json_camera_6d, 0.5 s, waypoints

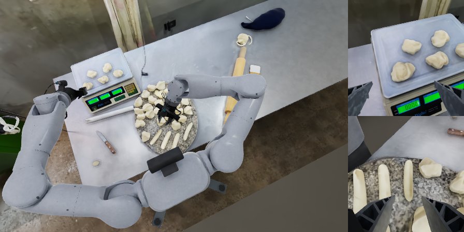R -63 41 946, -36 72 59, -82 -54 16, 34. L -508 -140 902, -7 -44 90, 99 -11 3, 81. Camera 1044, -1 -27 -96
{"right": {"position": [-0.063, 0.041, 0.946], "rotation": [-0.437, 0.430, -0.790, -0.823, -0.544, 0.160], "gripper": 0.034}, "left": {"position": [-0.508, -0.140, 0.902], "rotation": [-0.083, -0.893, -0.443, 0.994, -0.106, 0.029], "gripper": 0.081}}

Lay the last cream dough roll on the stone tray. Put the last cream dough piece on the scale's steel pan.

{"done": true}
